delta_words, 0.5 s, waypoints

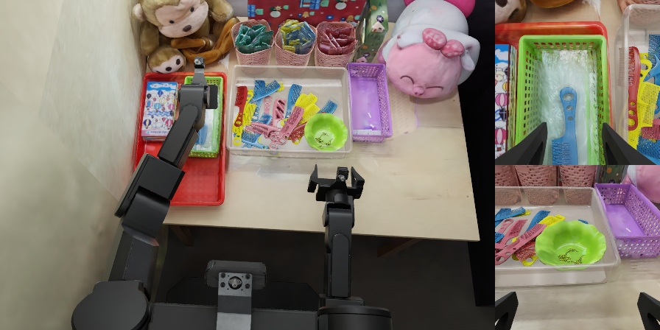R 236 1106 414, 7 34 94, 100 0 -7, 99. L -138 1073 633, 4 86 50, 100 -2 -5, 47. Camera 1218, -1 93 36, 100 1 0

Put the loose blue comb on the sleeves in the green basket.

R right 1 down 2 near 1 L left 5 down 5 near 3 tipleft 1 open 2
